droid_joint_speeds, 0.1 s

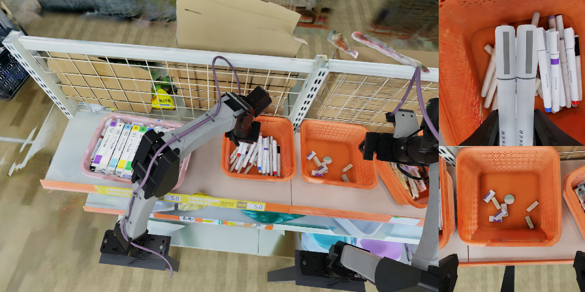R joints -14 74 90 -79 -7 -11, 271 -354 303, 46 1 -89, -1 -100 -2, 90. L joints -42 122 111 -62 -1 -33, 361 -9 142, 23 -18 -96, -16 -98 14, 26. Camera -85 47 909, 47 3 -88, 10 -99 2

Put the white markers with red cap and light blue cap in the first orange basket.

[0.00, 0.00, 0.00, 0.00, 0.00, 0.00, 0.00, -0.07, 0.20, -0.04, 0.25, 0.01, -0.06, 0.77]
